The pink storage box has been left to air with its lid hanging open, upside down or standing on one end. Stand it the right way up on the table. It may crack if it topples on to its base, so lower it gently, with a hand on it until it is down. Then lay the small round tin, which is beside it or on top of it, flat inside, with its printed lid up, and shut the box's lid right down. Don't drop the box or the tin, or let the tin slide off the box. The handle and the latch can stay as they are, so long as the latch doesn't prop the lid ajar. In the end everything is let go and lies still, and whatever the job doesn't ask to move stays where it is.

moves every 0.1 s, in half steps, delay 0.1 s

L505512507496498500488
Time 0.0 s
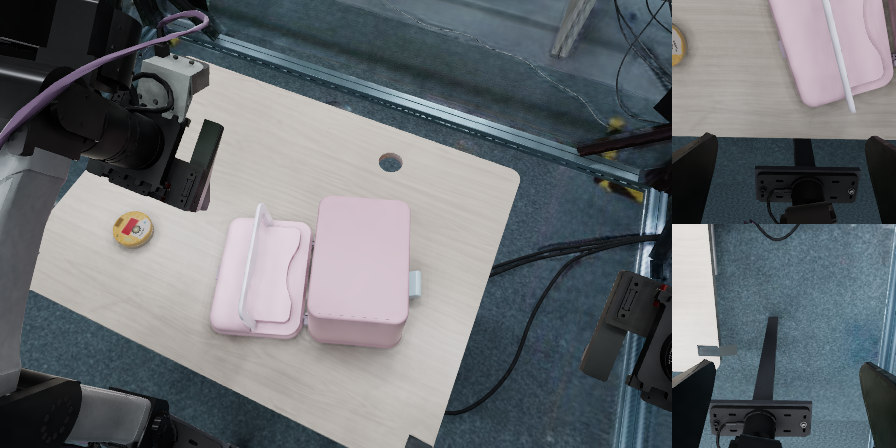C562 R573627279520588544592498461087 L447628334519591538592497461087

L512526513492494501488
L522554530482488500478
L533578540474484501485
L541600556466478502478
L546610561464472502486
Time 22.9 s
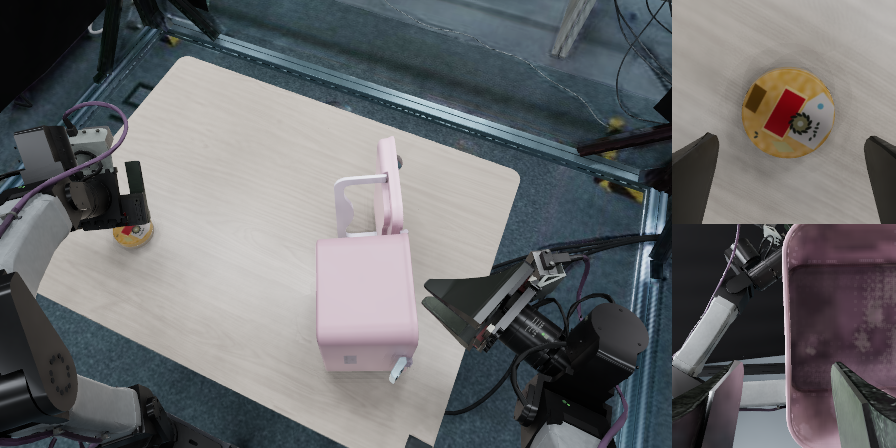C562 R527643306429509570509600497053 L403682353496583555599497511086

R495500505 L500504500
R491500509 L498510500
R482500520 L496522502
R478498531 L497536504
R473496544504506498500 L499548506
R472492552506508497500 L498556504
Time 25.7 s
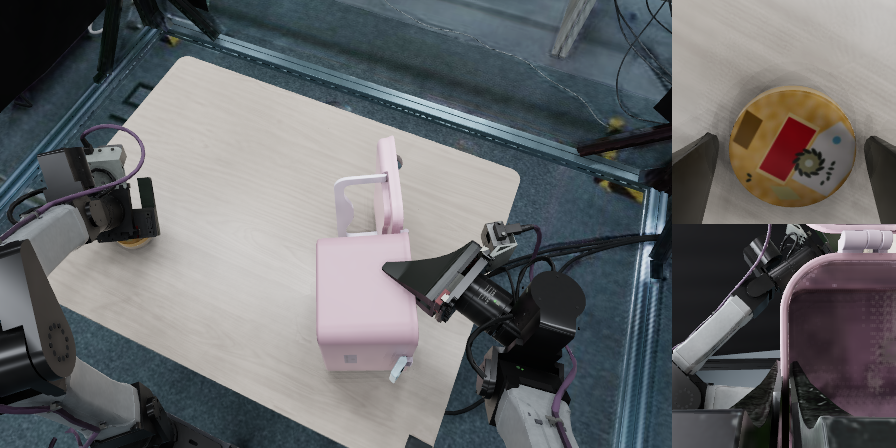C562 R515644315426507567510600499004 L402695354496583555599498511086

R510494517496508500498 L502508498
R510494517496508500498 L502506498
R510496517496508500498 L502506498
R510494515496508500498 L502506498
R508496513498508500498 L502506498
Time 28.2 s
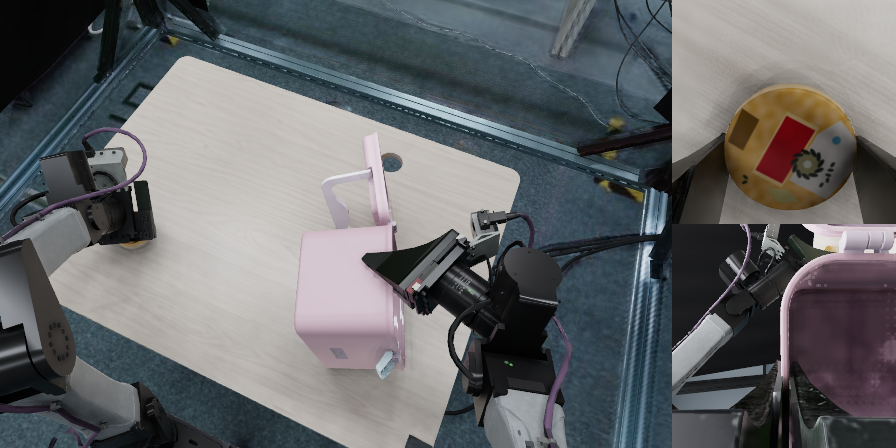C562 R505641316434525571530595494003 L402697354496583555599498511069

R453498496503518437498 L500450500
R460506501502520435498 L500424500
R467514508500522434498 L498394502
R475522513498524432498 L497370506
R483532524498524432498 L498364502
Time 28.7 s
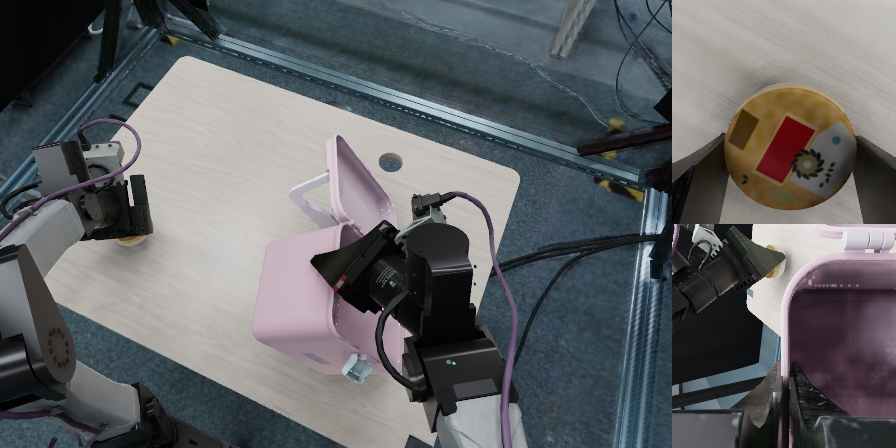C562 R488641315450548572560579489003 L402688355496584554599498511069

R484540532498524432498 L501370494
R490550537498524432498 L504378485
R497558539496524430498 L506380481
R505568542494524430498 L506382479
R511578539491524429498 L508384479
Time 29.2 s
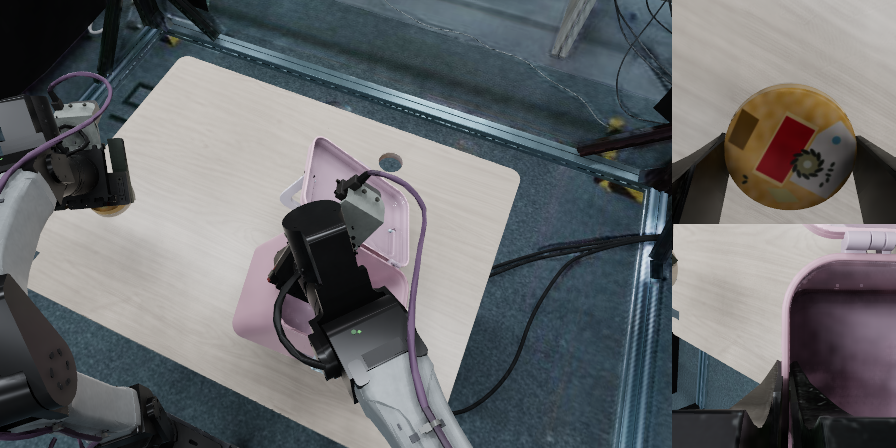C562 R476649321474564573582554482003 L401668357496583555599498511069

R516584534490522431498 L507402477
R520588530486520433498 L507420477
R523588525485518439498 L507444477
R524584519485516443498 L508456479
R526576511486514451498 L506462483
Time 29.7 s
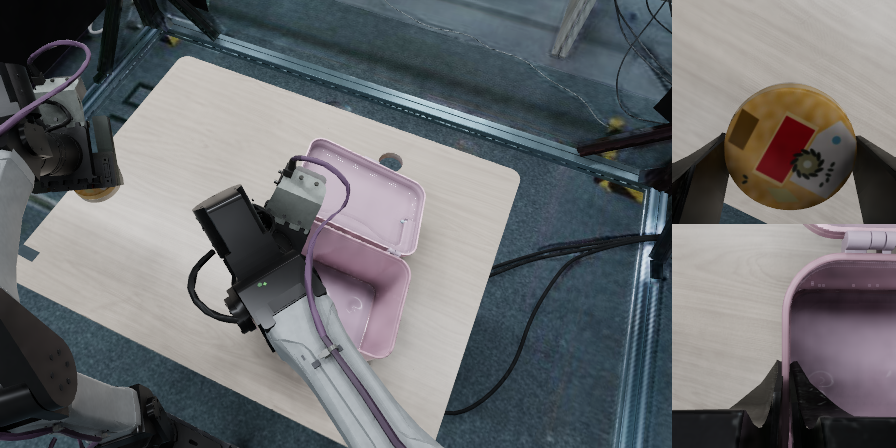C562 R471662328504571570594522472004 L402659356496584554599498511069

R521566506485512459498 L505462487
R519554504488508467498 L503460492506500501490
R512546503491508475498 L501460494506500501490
R510538503493506479498 L501460494506500501490
R504534503494506483498 L501458494506500501490
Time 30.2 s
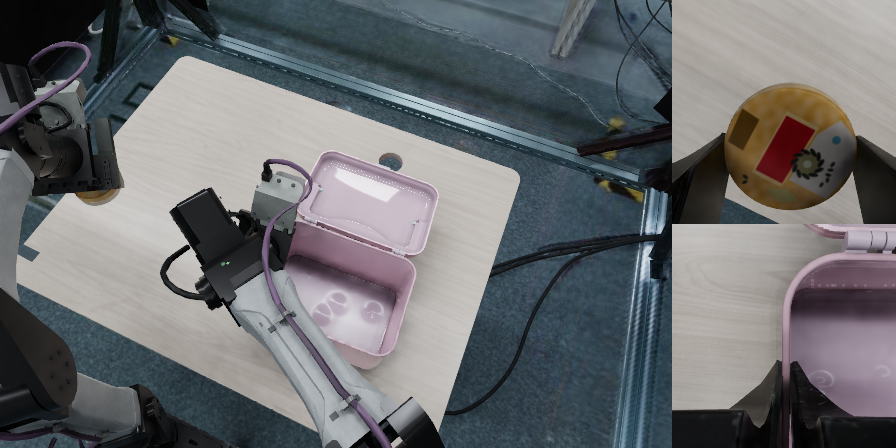C562 R472673330521573564595501468003 L402659355497585552599497511069

R503528506496504484498 L501458494508500501490
R503526506496504486498 L502460496508500501490
R504522503497504490498 L502460496508500501490
R506518503499504492498 L502460496508500501490
R508518501497502492498 L501460494508500501490
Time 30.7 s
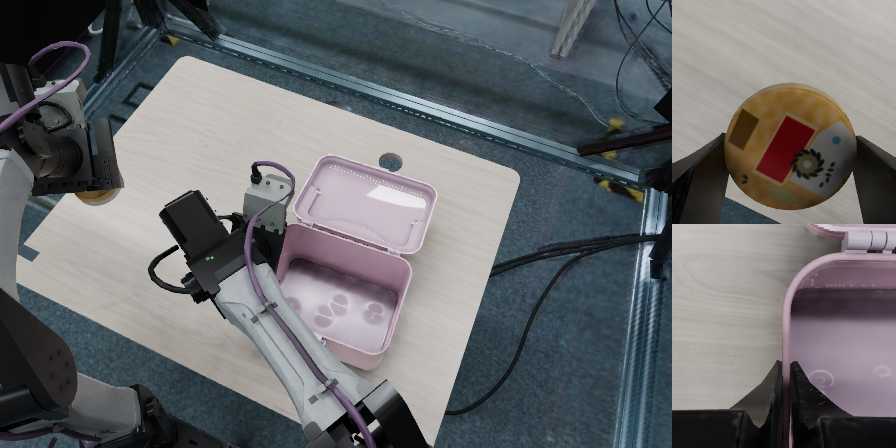C562 R471676330526573563594495467003 L402659355497585552599497511069

R506518503499502492498 L501460494508500501490
R506518503499502494498 L501460494508500501490
R506518503499502494498 L501460494508500501490
R506518501499502494498 L501460494508500501490
R506518501497502494498 L502462496508500501490
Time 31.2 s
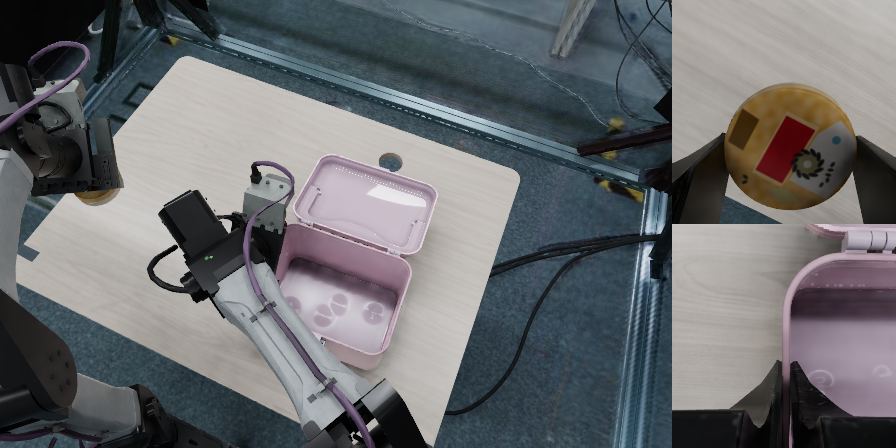C562 R471676331526573563594495467003 L402658354496585553599497511069

R506518501497502494498 L504470498506500501490
R506518501499502494498 L504486500
R506518501499500494498 L504498500
R506518501497500494498
R508518499497500492498
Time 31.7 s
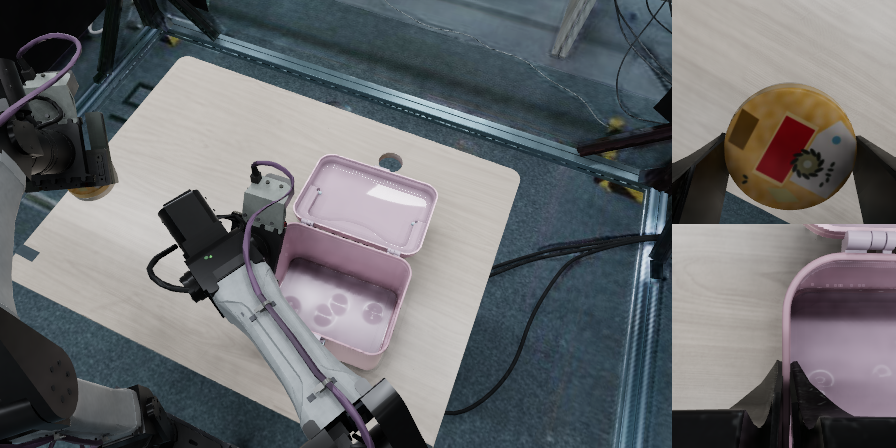C562 R471676331526573563594495466003 L402654354495583555599498511069

R508518499497500492498
R506518501497500494498
R506518501497500494498
R506518501499500494498
R506516501499500494498
R506518501497500494498
R508518499497500492498
R508518499497500492498
R508518501497500494498
R506518501497500494498
R506518501497500494498
R506518501497500494498
R506518501497500494498
R506518501497500494498
R504512500499500494540
R504506498497500494540
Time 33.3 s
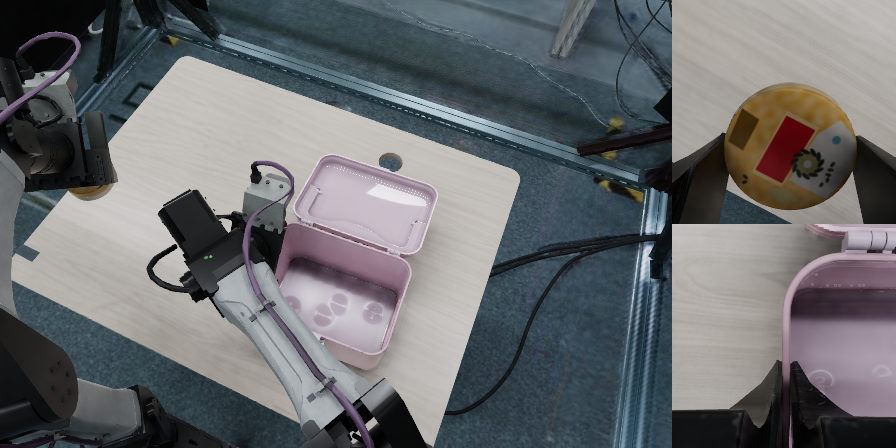C562 R471676331527573563594495466013 L402654354495583555599498511069

R502500498499500494539
R500484498502500498512
R498462500506500499506
R498448500506498501500
R498422500508496501500 L519502494500502500490
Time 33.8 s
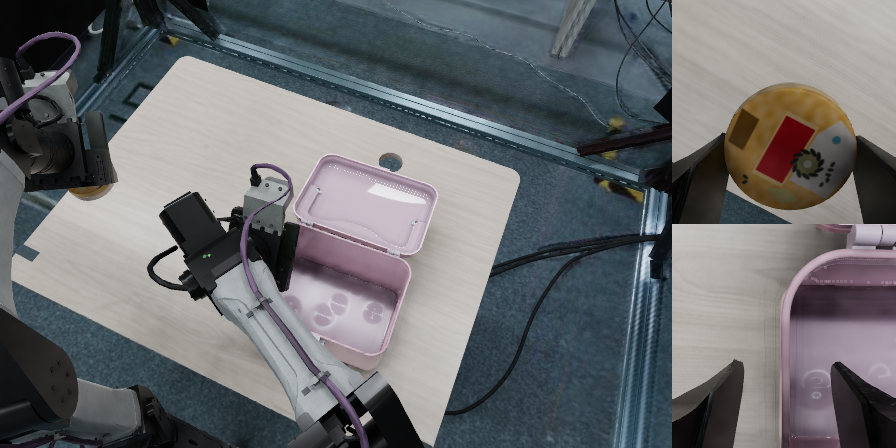C562 R471678331528574561594492466052 L402654354495583555599498511069

R500400498510494503500 L537502488500506500490
R506376497513492505500 L577502471500512500490
R514362496515490504500 L609504455500516500490
R544360499514488512500 L636498439500518502490
R571358506513488521500 L641492435502516504490
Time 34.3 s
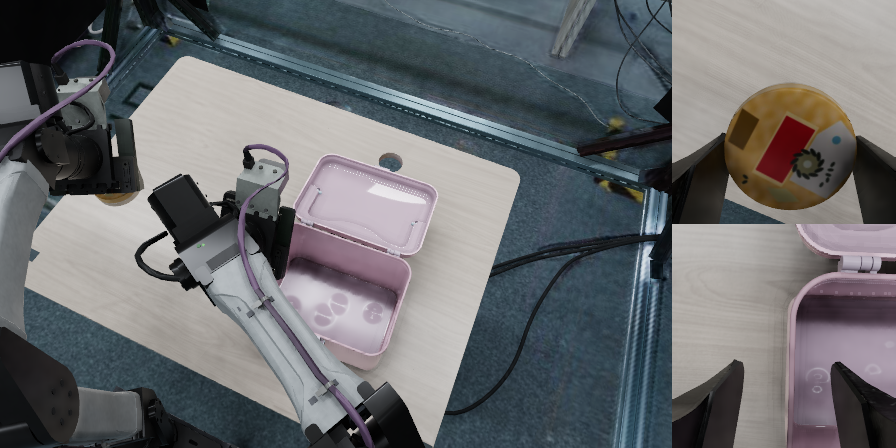C562 R470666332525572565595494469052 L419655351504583555600496500069

R612374513510486533506 L641496431500514504490
R642398525507486539506 L635504429498510504490
R647426533508482547507 L629508430497508504490
R632436541510476553500 L627510430499506506490
R618442540513470559505 L623510433499506506490
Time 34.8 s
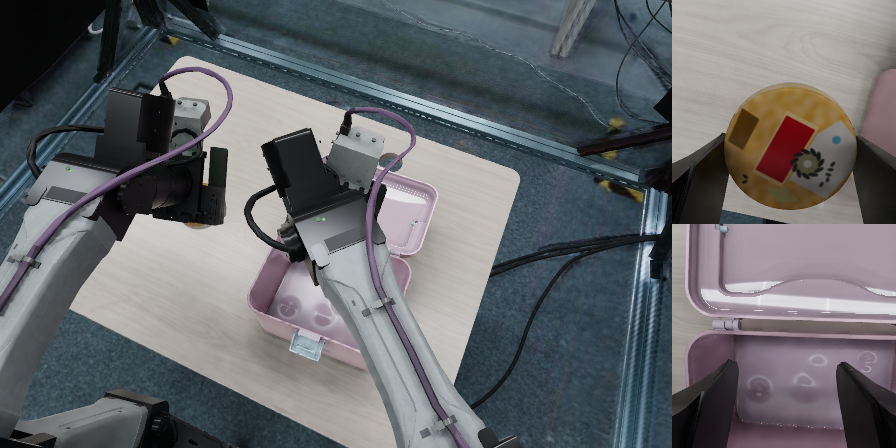C562 R502654336512578561593512466061 L453653340515583554598495480069

R608438543516466563500 L619508433501504506490
R605442540518464568507 L618504440501502506490
R601446538521464570505 L621502447503502506490
R586466542521462576506 L616500460505502505490
R572492546520460580500 L609500465505502505490
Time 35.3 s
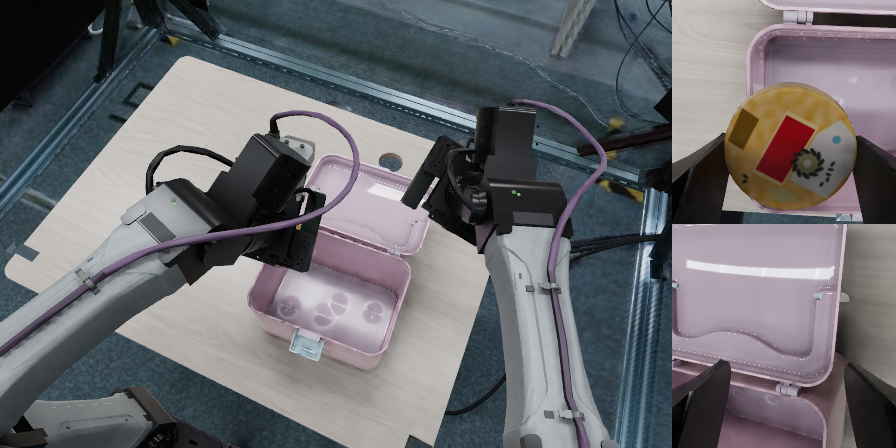C562 R535652343480577561582547468070 L484653325523584549593495464069

R546530535516456587500 L578498477507498505490
R529544525517458593500 L557498485507496505490
R506548513519460590500 L520500498507492505490
R492540515525464588500 L498500504507492507490
R484514514529470571500 L487500510507492507490
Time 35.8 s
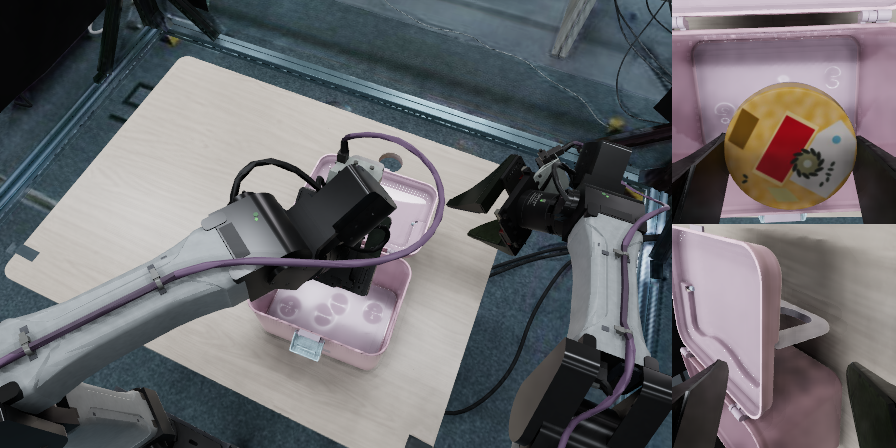C562 R547673347437557552550582471071 L498653321525584548592494461069

R484492514531476557500 L485500508507492507490
R489462511533482536500 L487500508505494507490
R497444510531488522500 L489500507505494507490
R503440508528492513500 L489500507505496507490
R505448505526494511500 L489502507505496507490
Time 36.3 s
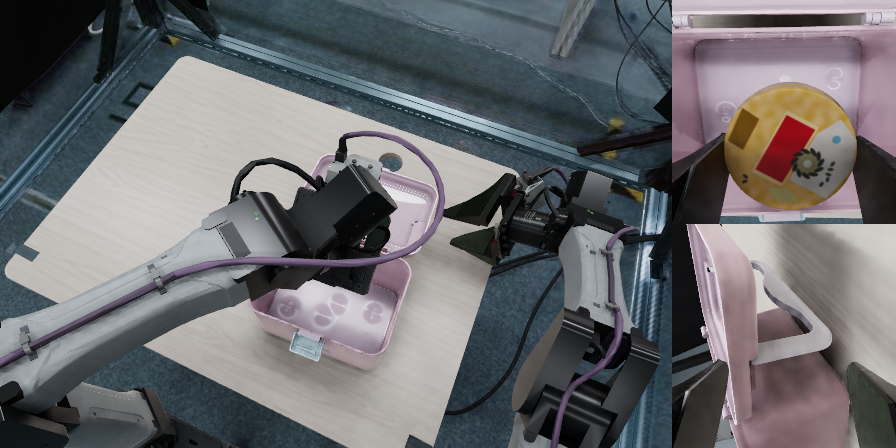C562 R545677348423540549533592477071 L498653321524584549593495463069

R504454503521494510500 L489502507505496507490
R504456503521494508500 L489502507507496507490
R506458501519496508500 L489502507507496507490
R506458501519496508500 L489502507507496507490
R504460502519496508500 L489504507505496505490
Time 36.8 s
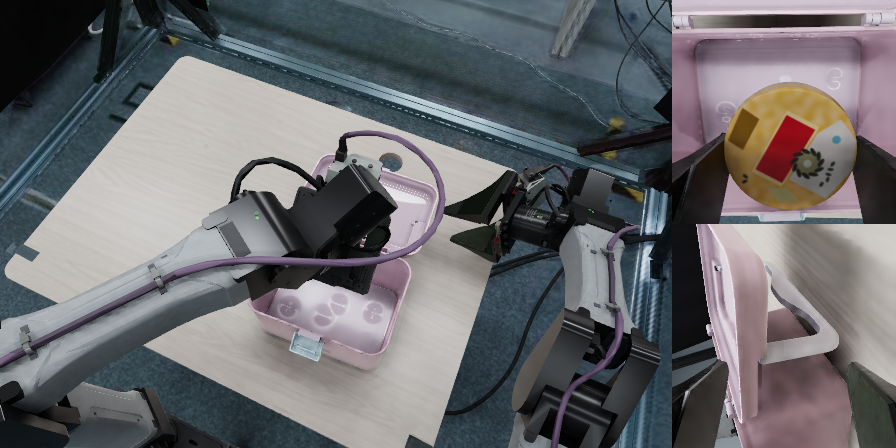C562 R545677349423539550533592479071 L498653321524584549593495463069

R504460502517496508500 L489502507505496505490
R504460500517496508500 L491504505505496505490
R504460500515496508500 L491504505505496505490
R504460500515496508500 L491504505505498505490
R504460500517496508500 L492504503505498505490
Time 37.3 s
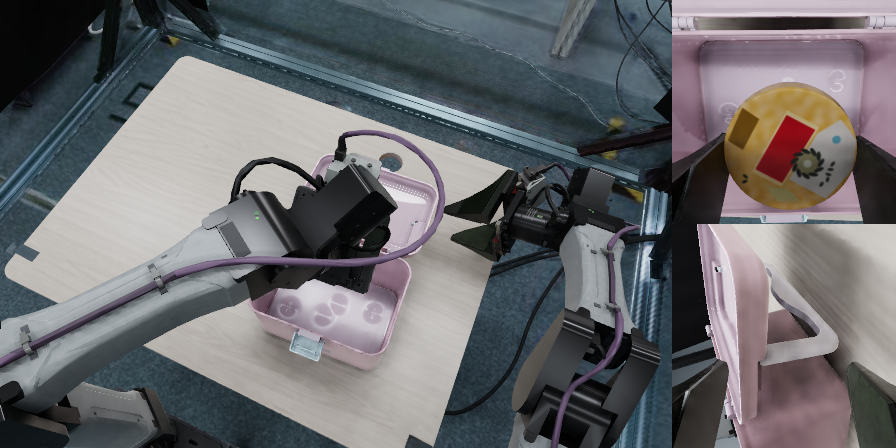C562 R545677349423539550533592480071 L497653321523584550593496463069

R504460500515496508500 L492504503503498506490
R504460500515496508500 L492504503503498506490
R504460500515496508500 L492504503503498506490
R504460500515496508500 L492504503503498506490
R504460500515496508500 L492504503
R504462500515496508500 L494504503
R502466500513496505500 L494504503
R500472500510496503500 L496502500
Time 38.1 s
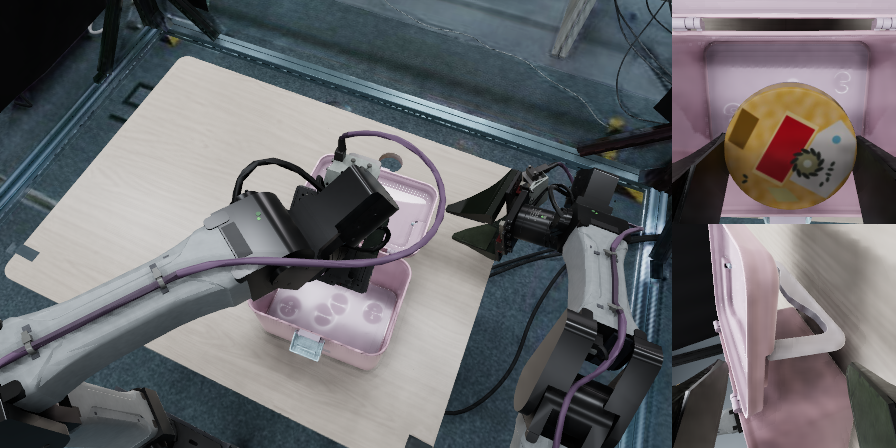C562 R546675349421535551530594482071 L497653322521583551593498464069

R498476502510496501500
R496480500508498501500
R496484498506498499500
R498486498506498499500
R496486497
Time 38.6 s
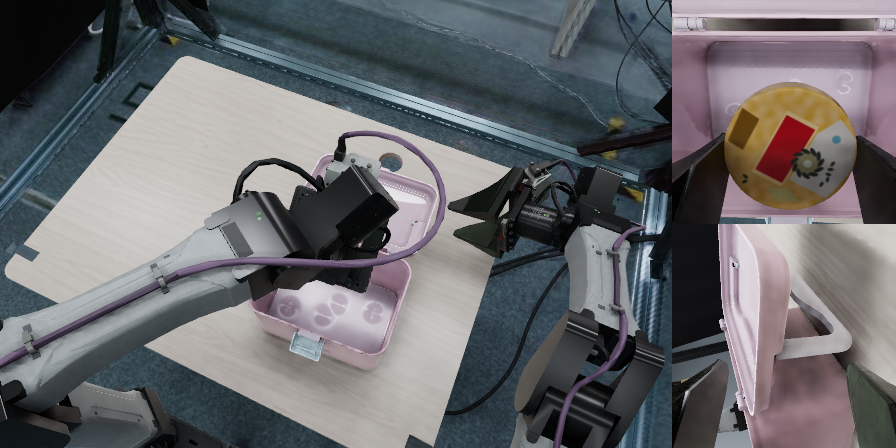C562 R546674349421533551530594485071 L497653322521583551593498464069

R498486496
R496486497 L500510500
R496486498 L500518500
R496486497 L498536502
R498486496 L498554502
R498486496 L503568506
R496486498 L507570511505500491490
R496486498 L512576515507500489490
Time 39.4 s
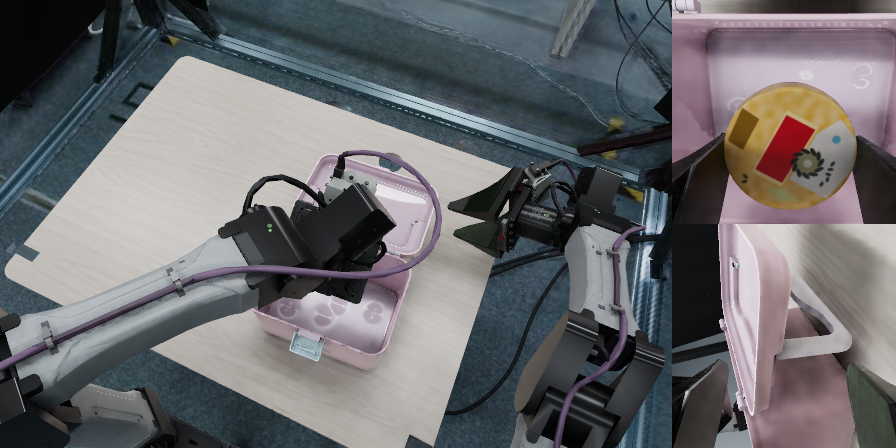C562 R546674349421533551530594485071 L494665320516586548593502464069

R496486497 L514580516507500487490
R498486496 L520580518508500487490
R496486497 L522584517508500487490
R496486498 L522586517508502487490
R496486498 L518588518507500489490
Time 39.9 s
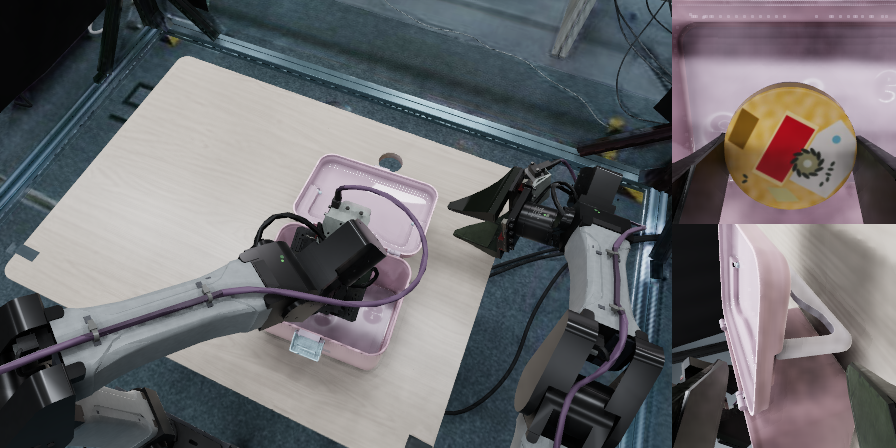C562 R546674349421533551530594485071 L494683320517586549593502464069

R498486496 L518570518507500489490
R498486496 L520556518507500487490
R496486497 L520538518507500487490
R496486497 L516530514507500489490
R496486497 L514522512505500491490
